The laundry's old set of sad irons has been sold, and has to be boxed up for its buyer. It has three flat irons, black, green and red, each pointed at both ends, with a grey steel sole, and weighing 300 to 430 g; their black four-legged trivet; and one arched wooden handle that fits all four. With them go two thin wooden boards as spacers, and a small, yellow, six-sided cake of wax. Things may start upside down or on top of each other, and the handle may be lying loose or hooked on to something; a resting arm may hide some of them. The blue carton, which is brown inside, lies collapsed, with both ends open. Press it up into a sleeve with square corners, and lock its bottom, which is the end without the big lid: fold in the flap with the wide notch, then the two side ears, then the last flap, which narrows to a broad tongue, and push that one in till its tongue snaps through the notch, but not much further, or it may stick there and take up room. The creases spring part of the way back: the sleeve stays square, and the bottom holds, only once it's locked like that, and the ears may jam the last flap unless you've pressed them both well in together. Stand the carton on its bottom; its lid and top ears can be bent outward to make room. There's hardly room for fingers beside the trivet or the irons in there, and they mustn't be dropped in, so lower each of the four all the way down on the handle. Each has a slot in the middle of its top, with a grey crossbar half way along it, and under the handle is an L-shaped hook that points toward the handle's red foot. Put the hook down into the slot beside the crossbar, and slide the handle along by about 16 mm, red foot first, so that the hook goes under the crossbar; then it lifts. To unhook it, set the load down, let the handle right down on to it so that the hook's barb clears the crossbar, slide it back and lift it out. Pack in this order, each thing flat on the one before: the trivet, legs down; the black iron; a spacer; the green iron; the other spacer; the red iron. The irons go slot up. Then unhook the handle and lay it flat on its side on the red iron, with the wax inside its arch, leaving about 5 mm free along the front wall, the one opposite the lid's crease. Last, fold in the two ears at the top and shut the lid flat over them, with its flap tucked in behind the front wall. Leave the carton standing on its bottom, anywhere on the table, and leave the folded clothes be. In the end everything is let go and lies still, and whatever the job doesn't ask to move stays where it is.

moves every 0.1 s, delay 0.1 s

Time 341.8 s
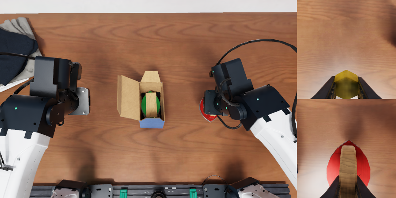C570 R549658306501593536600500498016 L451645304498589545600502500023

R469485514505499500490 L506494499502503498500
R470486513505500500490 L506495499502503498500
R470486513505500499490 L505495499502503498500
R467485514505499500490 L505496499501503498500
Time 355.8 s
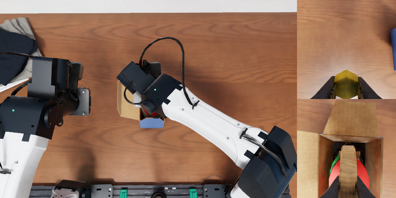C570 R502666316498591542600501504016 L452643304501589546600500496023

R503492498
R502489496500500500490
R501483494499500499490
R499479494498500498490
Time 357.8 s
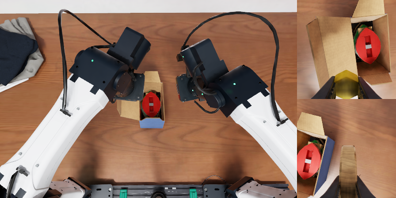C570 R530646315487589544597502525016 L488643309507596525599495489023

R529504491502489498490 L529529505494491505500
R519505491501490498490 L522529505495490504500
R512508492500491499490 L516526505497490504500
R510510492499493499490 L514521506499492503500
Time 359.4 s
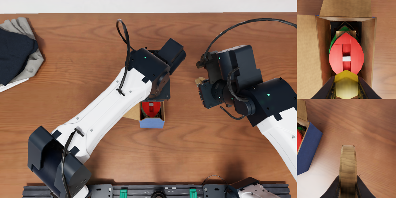C570 R542646313483587546593499536016 L503659312501598518600498502023

L497513497498499504500
L497513497498499504500
L498511497498499503500
L499507498
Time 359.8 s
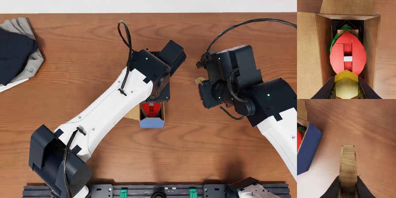C570 R542646313483587546593499536016 L502661311499599516600500503023

L499503500
hold
hold
hold
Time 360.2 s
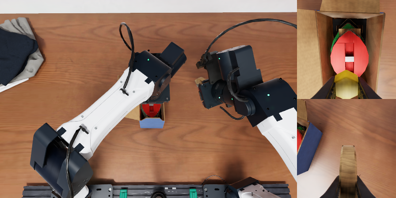C570 R542646313483587546593499536016 L502663311498599516600502503023

hold
L497509495499500501500
L494517491498500502500
L495521490
L499517494501499500500
L501508497
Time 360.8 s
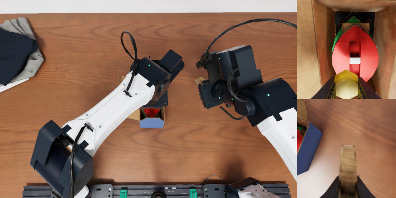C570 R542646313483587546593499536016 L501670309495599513600504503023

L501505500502499498500
L503502504503499497500
L503501504503500497500
L501502502
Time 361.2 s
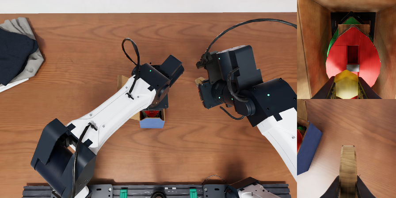C570 R542646313483587546593499536016 L502674309496599515600503504023

L500503501
L500503500
L500502500
L501500502501500499500
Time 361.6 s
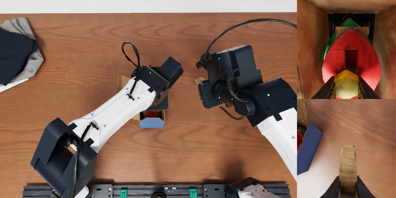C570 R542646313483587546593499536016 L502676310497599516600502504023

L503497504502500498500
L503497504
L501497502
L500498501
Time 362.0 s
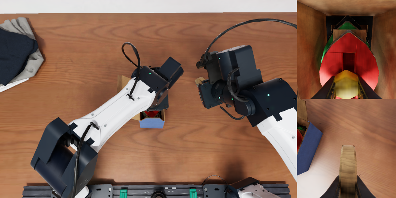C570 R542646313483587546593499536016 L502677310498598517600501504023

L500498501
L500498501
L500498501
L500498501
L500498501
L500498501
L500498501
L500498500
L501498500
L501498500
L501498500
L500498500
L500498500
L501498500
L501498500
L500498500
L500498500
L500498500
L501498500
L501498500
L500498500
hold
L500500500
L500504500499500501500
L500507499
L500509499498500502500
L499511499497500502500
L498514499497500503500
L499516498496500503500
L498518498496500504500
L498518498496500504500
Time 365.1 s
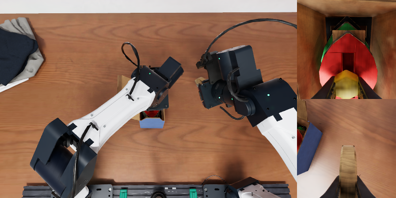C570 R542646313483587546593499536016 L503676311499598518600501504023

L498517498496500503500
L498515498496500503500
L498515498496500503500
L499515498496500503500
L499515498496500503500
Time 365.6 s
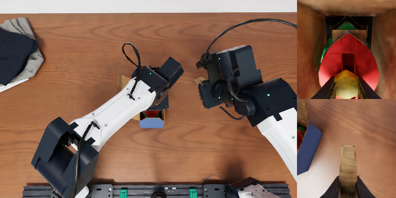C570 R542646313483587546593499536016 L502677311498599517600501504023

L500500500500500500500
hold
L500500500
hold
L500499500500500500516
L500499500500500500516
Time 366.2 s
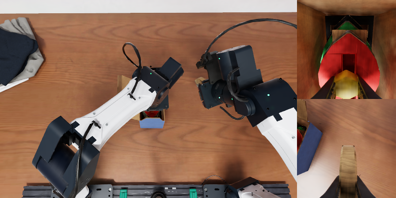C570 R542646313483587546593499536016 L502678311498599517600501504026

L500499500500500500509
hold
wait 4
L499484500
L499469499500502498500
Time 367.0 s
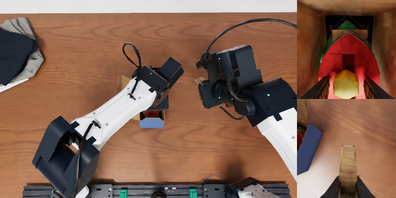C570 R542646313483587546593499536016 L502678310497599516600502504038

L502455502502502496500
L505461505504503495500
L504462503506508491508
L500464497507514488508
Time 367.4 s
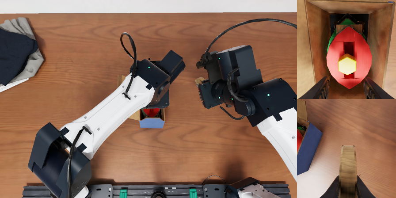C570 R542646313483587546593499536016 L502668309500599516600500502040

L497461492508518486509
L495463488509521486506
L496470485509523487509
L496474484509524489506
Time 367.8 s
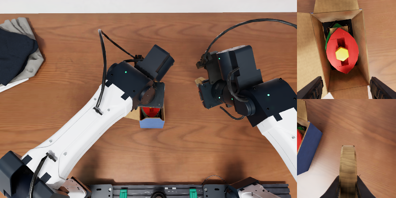C570 R542646313483587546593499536016 L501654308517595525598486486052

L496475483510524490508
L497475484512524490506
L497475484513524491508
L497476484514523492506
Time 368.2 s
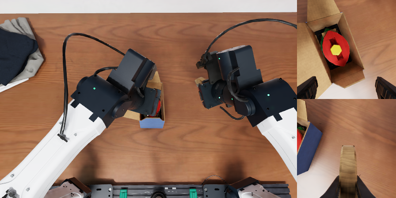C570 R542646313483587546593499536016 L499644303534588532591478464063

R490490495500499506490 L498478485515522493508
R479480489500498512490 L498481485514521494505
R477477488500498514490 L499487488511517496500
R470468486500497517490 L500487489512516497506
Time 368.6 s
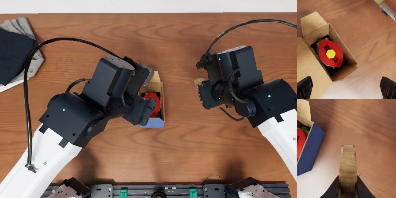C570 R540645311480587545593503537016 L498635299548579538580478444072

R466462485500497520490 L500486489513516496506
R469465487500497518490 L499488491511514497500
R468463485498497519490 L498486490513515497505
R466463483497496520490 L499486490514515497505
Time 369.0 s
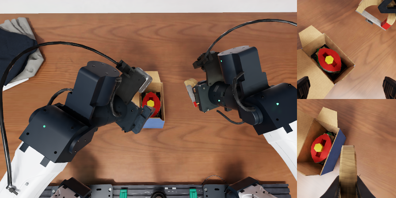C570 R532637307466583544591517539016 L497629296557571541571483431078

R469466485498496518490 L499489491512514498500
R468465483497495519490 L500487490513514498505
R467462482496495519490 L500487490515514498505
R469464483496495517490 L500489491513513498500
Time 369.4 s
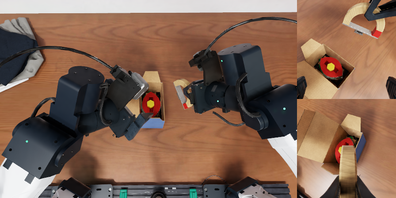C570 R524630304452578540585532541016 L496623293564563544561492422085

R468462481494495518490 L499486489515514499505
R466462479493494519490 L499485489518515499505
R466463480492493519490 L499482488521516499507
R468467482492493517490 L499480486522517499505
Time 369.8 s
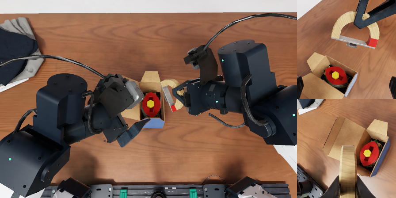C570 R516620299438570535577546544016 L494617290570554546552505415092

R477477488494495512490 L501488490515513500500
R485486492495497507490 L503498495508509501500
R490490496497498505490 L504504499503506501500
R492491498498498504490 L503506501501504501500
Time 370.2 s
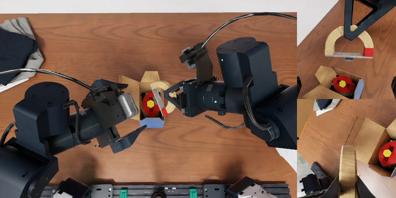C570 R511615296430565530571556543016 L494612287576546547543519412095

R492492498499498503490 L502506502
R493492498499498503490 L502506502
R494494498 L502504501
R497495499 L501502500
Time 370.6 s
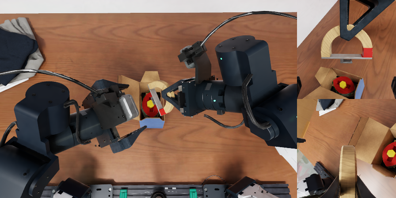C570 R509614295429564528569558543016 L494612286577545546541520411095

R498498499
hold
hold
hold
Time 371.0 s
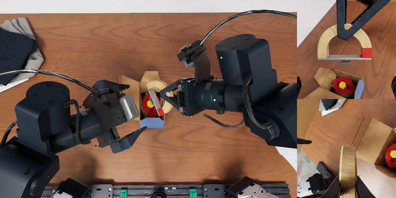C570 R509613295428563527568559544016 L494612286577545545540520411095

hold
L507504505499500499500
L514506509
L518510511497501499500
L518512511496500500500
L512509507496499500500
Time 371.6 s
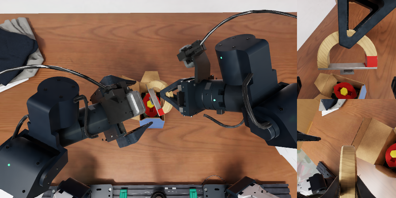C570 R509613295427563527568559544016 L498614290579543544538521410095

L509508505497499500500
L509505504
L507504502
L507506502497498500500
